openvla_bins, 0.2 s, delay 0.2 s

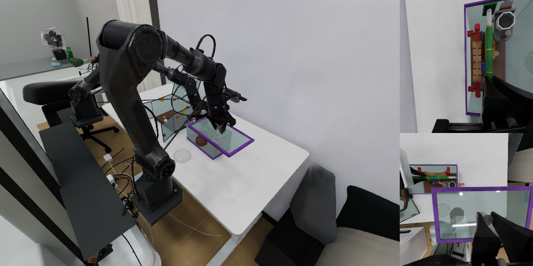R 73 -18 675, 18 68 72, 64 47 -61, 22. L 23 -46 957, 33 85 41, -76 50 -41, 11. Camera 653, 0 -79 -61

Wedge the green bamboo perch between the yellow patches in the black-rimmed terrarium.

128 128 128 128 128 128 0 131 130 124 128 128 128 0
